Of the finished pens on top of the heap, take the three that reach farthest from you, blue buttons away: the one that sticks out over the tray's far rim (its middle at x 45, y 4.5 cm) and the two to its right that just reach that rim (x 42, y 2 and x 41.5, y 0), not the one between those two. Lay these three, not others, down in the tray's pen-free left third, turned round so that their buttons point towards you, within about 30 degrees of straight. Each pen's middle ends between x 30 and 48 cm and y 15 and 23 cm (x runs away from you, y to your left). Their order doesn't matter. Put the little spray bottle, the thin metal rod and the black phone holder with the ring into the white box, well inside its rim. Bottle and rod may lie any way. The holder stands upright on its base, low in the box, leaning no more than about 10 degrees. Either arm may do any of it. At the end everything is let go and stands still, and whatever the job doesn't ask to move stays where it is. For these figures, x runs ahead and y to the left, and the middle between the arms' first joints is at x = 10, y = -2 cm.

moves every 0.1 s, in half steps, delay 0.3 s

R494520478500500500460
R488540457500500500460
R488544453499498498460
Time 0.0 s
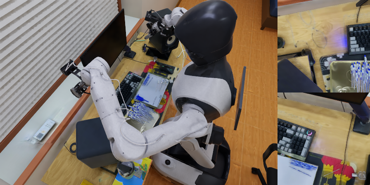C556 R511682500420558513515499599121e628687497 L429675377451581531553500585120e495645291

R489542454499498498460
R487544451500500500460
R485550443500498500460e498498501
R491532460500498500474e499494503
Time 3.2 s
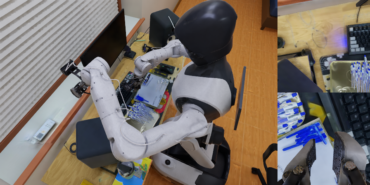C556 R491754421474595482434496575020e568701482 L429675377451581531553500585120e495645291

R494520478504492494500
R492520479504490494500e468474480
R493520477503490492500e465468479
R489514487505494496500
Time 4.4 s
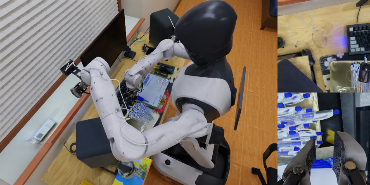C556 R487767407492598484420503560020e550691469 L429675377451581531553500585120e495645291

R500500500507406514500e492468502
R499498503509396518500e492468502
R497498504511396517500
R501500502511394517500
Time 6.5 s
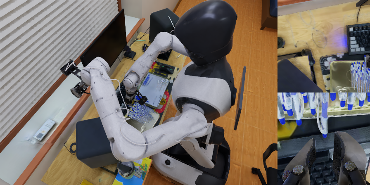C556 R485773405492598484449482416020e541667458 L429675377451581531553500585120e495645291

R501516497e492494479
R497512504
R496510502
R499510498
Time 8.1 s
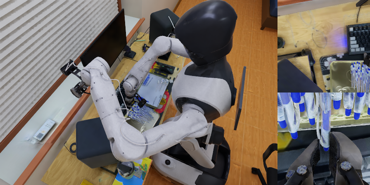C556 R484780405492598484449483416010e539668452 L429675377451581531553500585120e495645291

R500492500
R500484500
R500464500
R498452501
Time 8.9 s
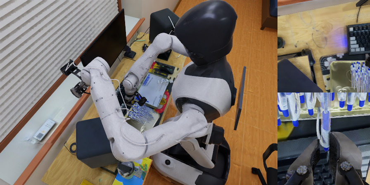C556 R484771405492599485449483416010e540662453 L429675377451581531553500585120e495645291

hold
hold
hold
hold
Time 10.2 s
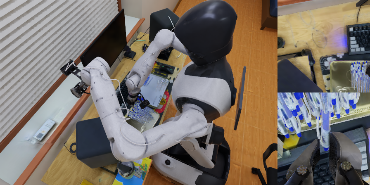C556 R492767398492598484431483430010e541659454 L429675377451581531553500585120e495645291

R526498472495566489490
R508500489493598486490
R501502502492606484490
R501500502491606482490e505550533
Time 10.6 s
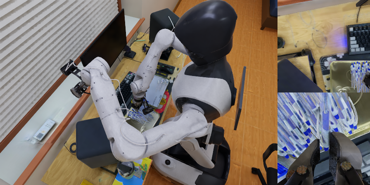C556 R500767390493598484413486452010e540657452 L429675377451581531553500585120e495645291

R501500502491606482490e508560539
R505502493488608481490
R505502496488608481490
R503500496488608481490
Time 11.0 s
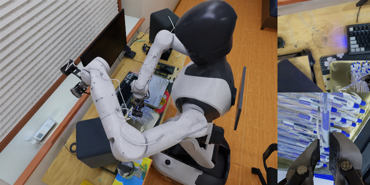C556 R500767390491599486404496529010e541663456 L429675377451581531553500585120e495645291

R502502499488608481490e518572527
R503502496489606483490e521584525
R508506462484572486490
R513506431481538494490
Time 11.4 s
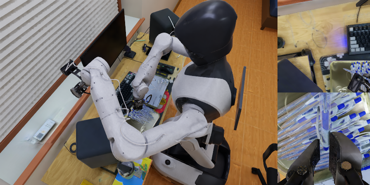C556 R500767390491599486457509590010e542673460 L429675377451581531553500585120e495645291

R510504444485520496490
R512506443485520496490
R508506436485528496490
R507506452492518497490
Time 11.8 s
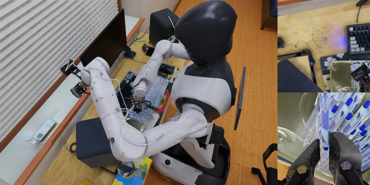C556 R500768383491598480502520598010e545687461 L429675377451581531553500585120e495645291

R504506454491520500490
R504506440486528498490
R511506450489518496490e496512478
R510508448487520497490e502530477
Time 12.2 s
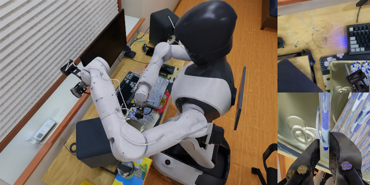C556 R502768371488595472519530594010e543688457 L429675377451581531553500585120e495645291

R504512440486528498490
R513512449488520495490
R513526454491512495490
R503540452492514497490e495514462
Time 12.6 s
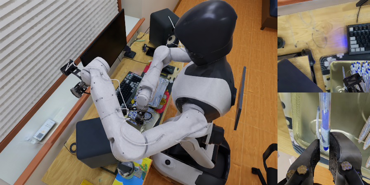C556 R502770361483593466535537586010e543693452 L429675377451581531553500585120e495645291

R509546460494508496490e489496463
R503542483
R496528497
R501516497
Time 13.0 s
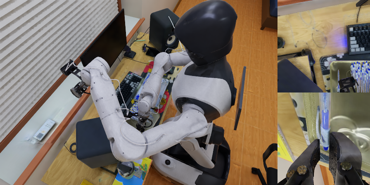C556 R504775350482590461545543578010e544700446 L429675377451581531553500585120e495645291

R502508499e487474491
R502506499e485468492
R495502507504500503514
R495502504503500501510
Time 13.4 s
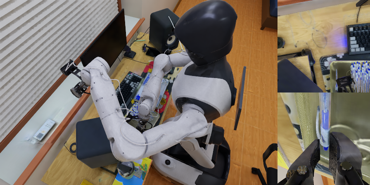C556 R504780348482590461545543578010e543699443 L429675377451581531553500585120e495645291

R500500500500500500507
hold
hold
hold
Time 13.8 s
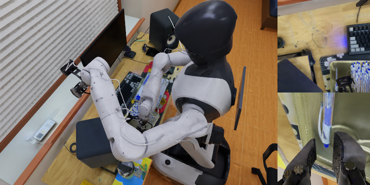C556 R504781348481591462545542579019e542696442 L429675377451581531553500585120e495645291

R501492502
R502484504
R502456508
R504432513e486444522
R499450507e486452513
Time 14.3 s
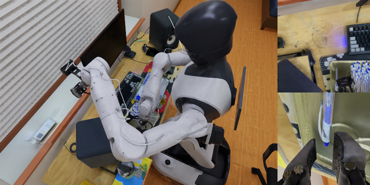C556 R505780349481591462545542579019e541695443 L429675377451581531553500585120e495645291

R495484507
R499502503
hold
hold
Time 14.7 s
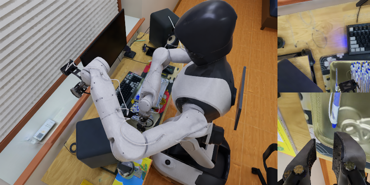C556 R505770350481590462545543578019e540689446 L429675377451581531553500585120e495645291

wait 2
R494498529505486502500
R489494559511472504500
R484494550509482505500
R486494549509482505500e493436508
R493496559509472505500e494424510
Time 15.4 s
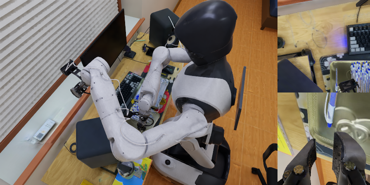C556 R505770353484591462538541583019e540685447 L429675377451581531553500585120e495645291

R484496550510482506500
R487496551509482505500
R492494560512470505500
R488496548509482505500
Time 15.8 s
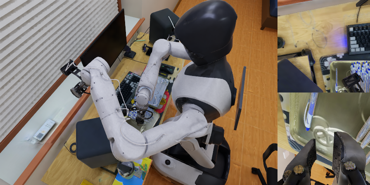C556 R503769364487593465524537590019e539674450 L429675377451581531553500585120e495645291

R487494546507482505500
R490494561509472505500
R488496548509484505500
R488496548509484505500
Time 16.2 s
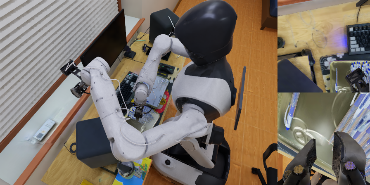C556 R501769373489594469507532594019e539666452 L429675377451581531553500585120e495645291

R489494559511472504500
R490496547508482503500
R486494549507484505500
R490494561510472506500
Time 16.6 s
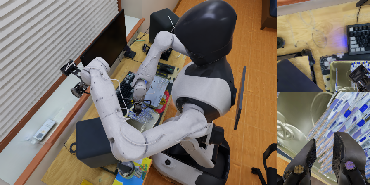C556 R499768385492596473487525596019e540659453 L429675377451581531553500585120e495645291

R490496547508482503500
R491496540508486503500e506494513
R492496542506480504500e508494516
R492494542506482504500
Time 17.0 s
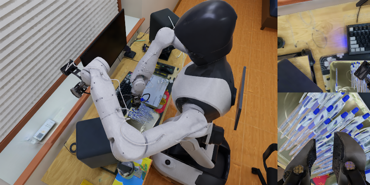C556 R497767395492597478473520594019e542655455 L429675377451581531553500585120e495645291

R494496528505490502500
R495498522503492501500
R496498524504490503500
R494498525504492503500
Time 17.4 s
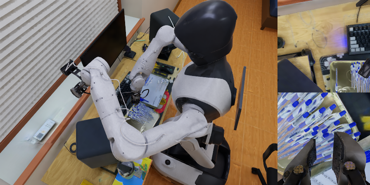C556 R496766401493598481461515591019e542653456 L429675377451581531553500585120e495645291

R497498517503492501500
R499498516503494501500
R496498515503496501500
R496498515503494501500
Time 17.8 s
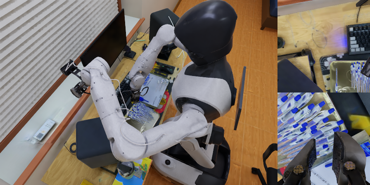C556 R495766406493598483454512588019e543652457 L429675377451581531553500585120e495645291

R496498515503494501500
R497498513
R499500507504452507500
R499500503507404514500
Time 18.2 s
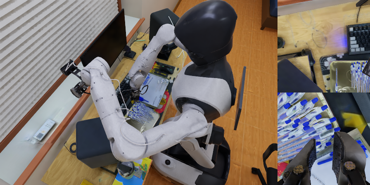C556 R494765409492598484451510586019e543650456 L429675377451581531553500585120e495645291

R499500503511394517500e499498498
R499500503509394518500e502504508
R504502494505396515500
R505502497507396514500
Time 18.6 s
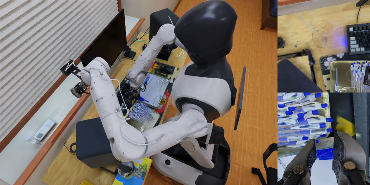C556 R494765411492599486411500546019e543649455 L429675377451581531553500585120e495645291

R504500498508394516500e503510514
R504500500508394516500e503514521
R506502495507390514500
R507502496510384515500
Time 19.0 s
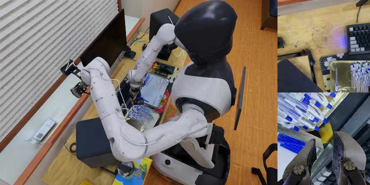C556 R493765410492599485403489478019e543649455 L429675377451581531553500585120e495645291

R507502501507424510500
R508500503504468503500
R505500502e502506508
Re501510511
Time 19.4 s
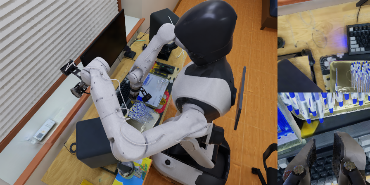C556 R493765410492598484442482421019e544649456 L429675377451581531553500585120e495645291

R503502496
R503502496
R503502496
hold
